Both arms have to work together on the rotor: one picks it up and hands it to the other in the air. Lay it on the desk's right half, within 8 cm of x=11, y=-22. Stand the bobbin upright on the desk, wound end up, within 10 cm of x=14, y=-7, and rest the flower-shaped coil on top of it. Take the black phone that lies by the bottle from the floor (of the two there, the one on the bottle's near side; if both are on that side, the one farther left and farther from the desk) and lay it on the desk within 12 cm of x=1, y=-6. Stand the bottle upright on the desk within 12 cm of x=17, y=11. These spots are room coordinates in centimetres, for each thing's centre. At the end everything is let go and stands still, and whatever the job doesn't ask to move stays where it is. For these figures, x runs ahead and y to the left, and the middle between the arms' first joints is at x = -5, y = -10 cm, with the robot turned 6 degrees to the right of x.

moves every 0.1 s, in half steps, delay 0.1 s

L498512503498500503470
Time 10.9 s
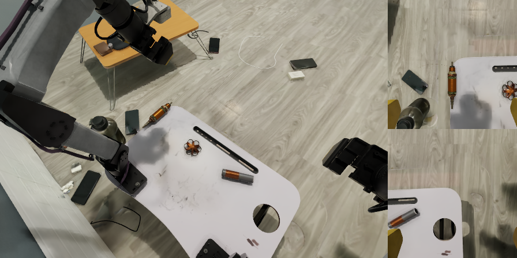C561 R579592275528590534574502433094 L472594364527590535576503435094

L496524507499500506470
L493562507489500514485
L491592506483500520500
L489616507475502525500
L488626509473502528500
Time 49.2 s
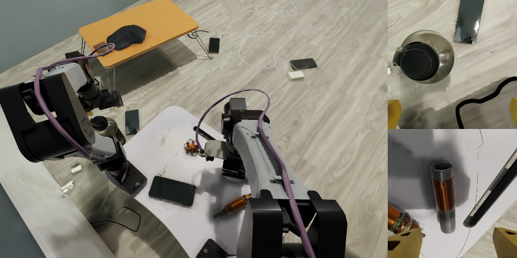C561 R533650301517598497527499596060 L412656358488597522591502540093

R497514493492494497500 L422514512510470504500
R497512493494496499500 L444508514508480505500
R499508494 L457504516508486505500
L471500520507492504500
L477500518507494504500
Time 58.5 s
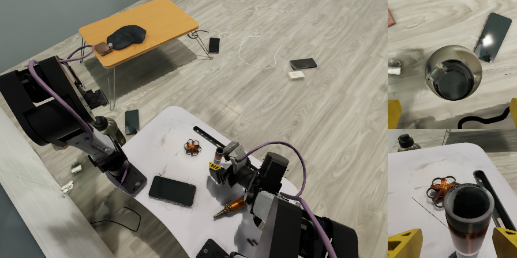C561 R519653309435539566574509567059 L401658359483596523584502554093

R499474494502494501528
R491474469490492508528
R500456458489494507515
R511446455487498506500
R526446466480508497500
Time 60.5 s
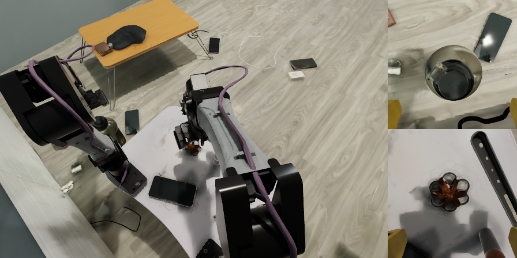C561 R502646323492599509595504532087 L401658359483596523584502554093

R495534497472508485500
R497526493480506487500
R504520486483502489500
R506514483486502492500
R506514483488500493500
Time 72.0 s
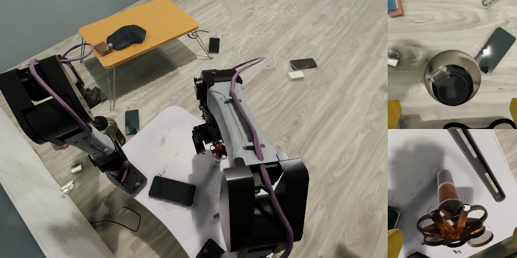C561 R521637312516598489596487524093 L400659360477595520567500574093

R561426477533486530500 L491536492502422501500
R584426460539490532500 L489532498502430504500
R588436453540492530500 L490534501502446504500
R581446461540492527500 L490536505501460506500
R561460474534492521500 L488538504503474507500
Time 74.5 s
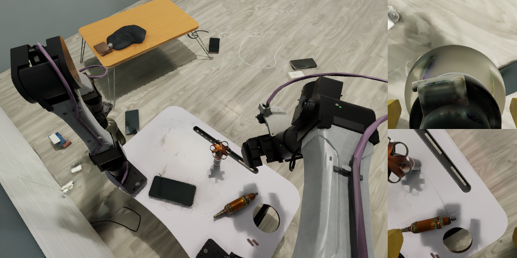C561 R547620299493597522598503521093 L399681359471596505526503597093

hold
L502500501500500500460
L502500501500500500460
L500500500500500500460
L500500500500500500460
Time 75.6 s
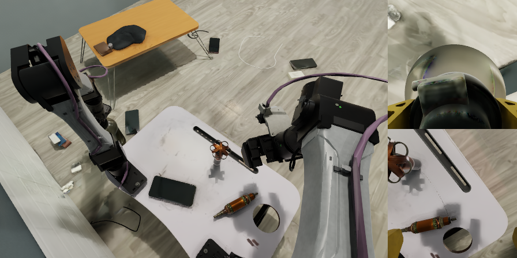C561 R547620299493597522598503521093 L400681358472596503526504597064

L513356517508518503490
L511332531514524504490
L518324532513530506490
L524326518508532503490
L531334503502534501490
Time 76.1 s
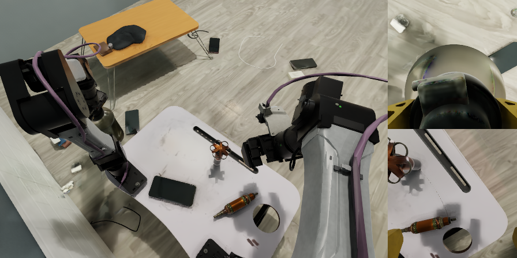C561 R547620300493597522598503521093 L404655359472596508538503593064

L535336493500534500490
L536334492500534500490
L535330493504534500490
L539334494506536501490
L544344490509536501490
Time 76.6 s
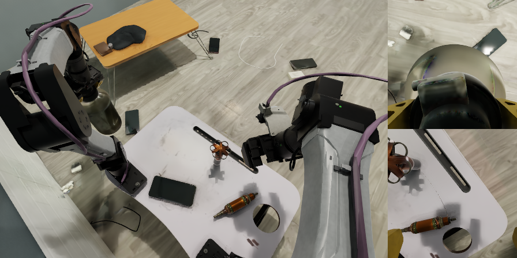C561 R548620299493597522598502521093 L410627360475596511555505583064

L557368481507540500490
L565390475507544500490
L577422470507548500490
L586440469510550499490
L561454477513536499490
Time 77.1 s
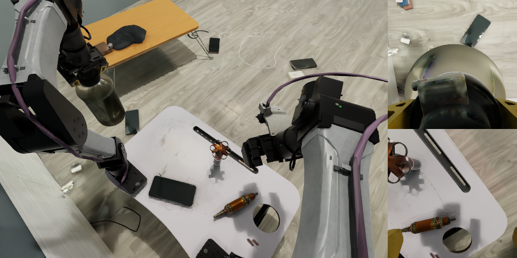C561 R548620299493597522598502521093 L424612357479597515576507564064

L559460480515534498490
L564466484515536498490
L553468491517530499490
L561472489517534496490
L564476484517534496490
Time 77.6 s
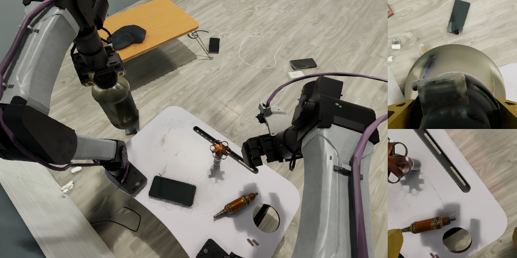C561 R548620299493597522598502521093 L437610353485597520590505544064

L551478487515528498490
L559476485515530495490
L562476484515530495490
L550476488515526495490
L560476488514528492490
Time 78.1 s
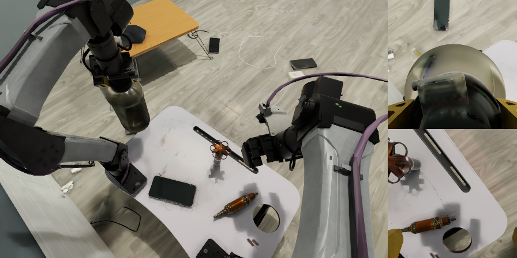C561 R548620299493597522598502521093 L449610350490597523598505521064

L562476487514530492490
L552476492516524493490
L562476491515528491490
L567476495514530490490
L557476500515526491490
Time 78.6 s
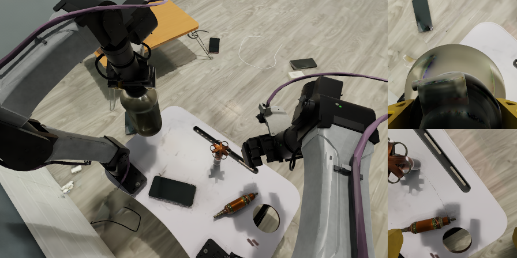C561 R548620299493597522598502521093 L461610345495597525600506497064

L563478501514526490490
L563478504516524486490
L550476507515518488490
L541486509514512485490
L530496512514508485490
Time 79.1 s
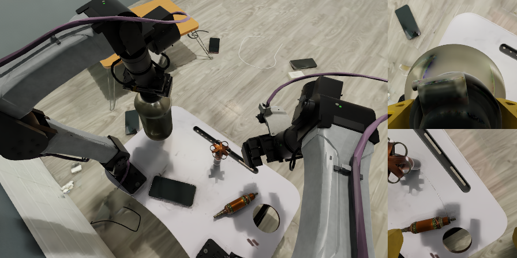C561 R548620299493597522598502521093 L471612342500597525598506480064

L520508513513504487490
L514510511513504487490
L511496512514502485490
L513488513515502483490
L513484513515500483490
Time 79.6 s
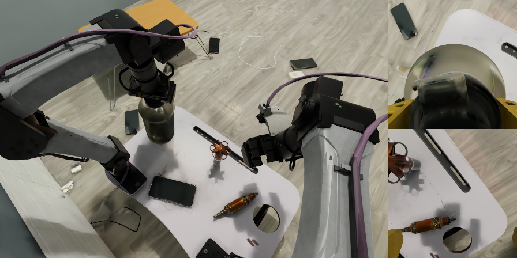C561 R548620299493597522598502521093 L472619342499597524597507479064

L513482513515502483490
L511486512514502485490
L515492514513502487490
L515494514513502487490
L517498515512500489490
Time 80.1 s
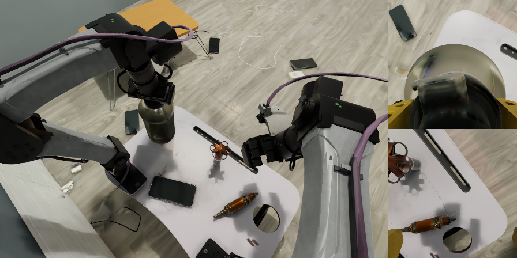C561 R548620299493597522598502521093 L471619342501597526598505479064

L517502518510500487490
L519502519509500489490
L521502520509500489490
L522502518508502491490
L522502518508502491490
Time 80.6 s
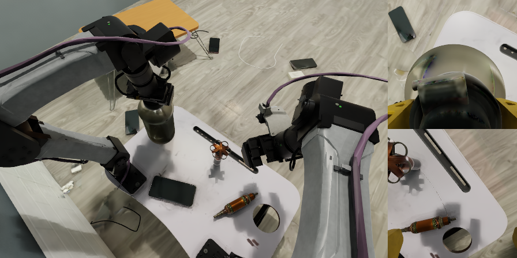C561 R548620299493597522598502521093 L471619341502596527598504478064

L522502518508502491490
L521502520508500491490
L521502520508500491490
L521502520508500491490
L511498509503500495490
L498496499500500500490
L500496500500500500531
L500496500500500500531
L500496500500500500527
L500492500
L500492500
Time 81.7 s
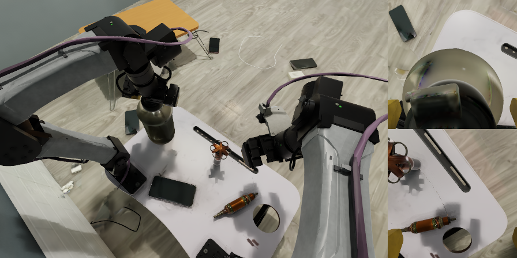C561 R548620299493597522598502521093 L471620341500596526597505478093

L500492500
L495480497500500500500
L490470496497498505500
L496444507503494502500
L503428518511490502500
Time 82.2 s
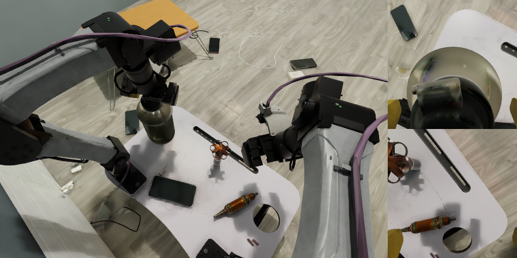C561 R548620299493597522598502521093 L470617341500597526598506479093

L504422512518492497500
L500422500525494494500
L495436485526500493500
L494444480524502491500
L492456483520502491500
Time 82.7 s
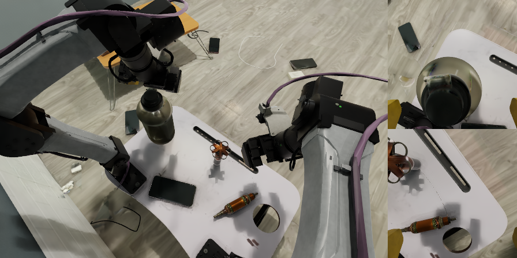C561 R548620299493597522598502521093 L473603342503593538598505479093

L495466490514500492500
L495480497510498495500
L497488501507498497500
L496492502504496498500
L495492504
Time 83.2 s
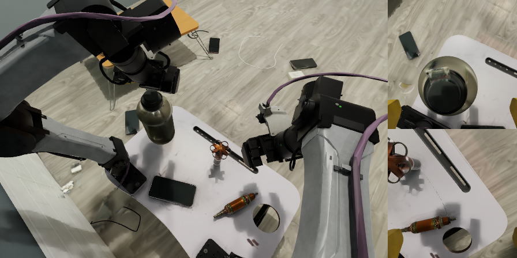C561 R548620299493597522598502521093 L473599339506590543597504478093

L496492502
L498492503
L499492502
L499494502
L499496502
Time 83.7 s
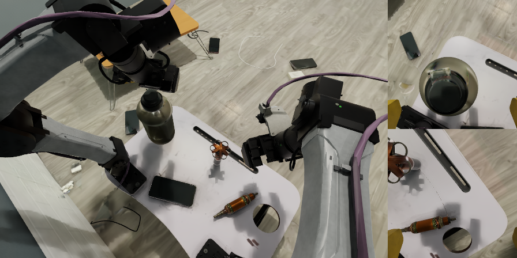C561 R548620299493597522598502521093 L473598340506589544598504479093

hold
hold
hold
hold
hold
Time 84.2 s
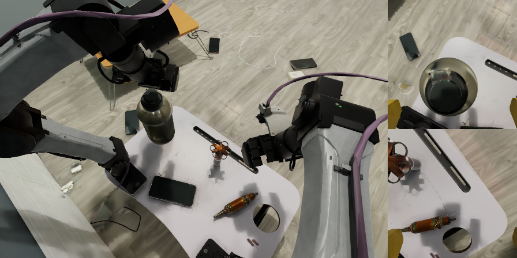C561 R548620299493597522598502521093 L473598340507589545598503479093

hold
hold
hold
hold
hold
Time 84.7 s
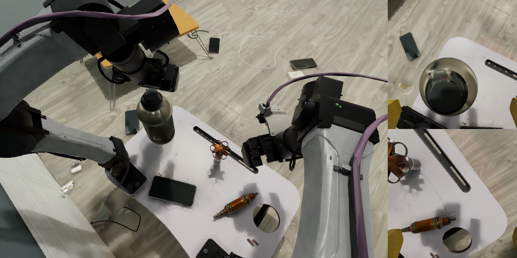C561 R548620299493597522598502521093 L473598340507589545598503479093

hold
hold
hold
hold
hold
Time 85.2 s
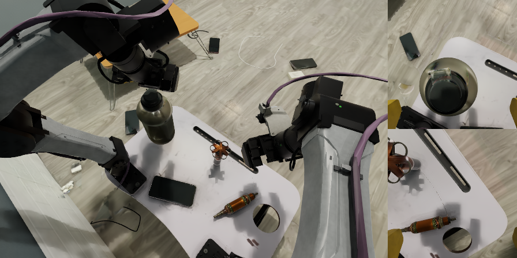C561 R548620299493597522598502521093 L473598340507589545598503479093

done
